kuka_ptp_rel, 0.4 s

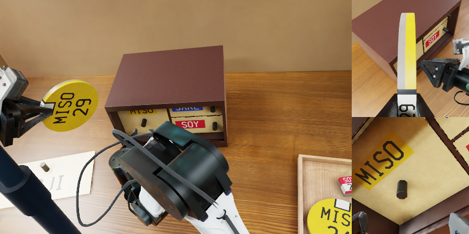R joints 55 121 47 62 43 51, 366 74 102, 97 19 -16, 4 -74 -68, 64. L joints 17 52 65 -57 43 45, 252 206 320, 71 -50 -50, -64 -76 -15, 12. Camera -116 -201 700, 66 24 -71, 18 -97 -16

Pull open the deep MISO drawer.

R: PTP_REL {A1 -0.46, A2 2.38, A3 2.91, A4 0.66, A5 -0.73, A6 -0.02}
R: GRIP(63.9)
L: PTP_REL {A1 0.05, A2 -0.03, A3 0.09, A4 -0.02, A5 0.14, A6 0.18}
L: GRIP(0.0)
